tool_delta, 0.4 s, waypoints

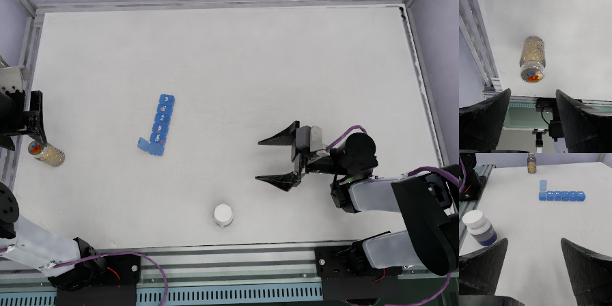R 77 691 200, -100 1 9, 9 1 100, 80. L -448 668 235, 0 100 -1, 99 0 12, 68. Camera 795, 0 95 30, 100 0 0

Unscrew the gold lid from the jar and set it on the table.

R499500501500500500501 L504498524501498499500
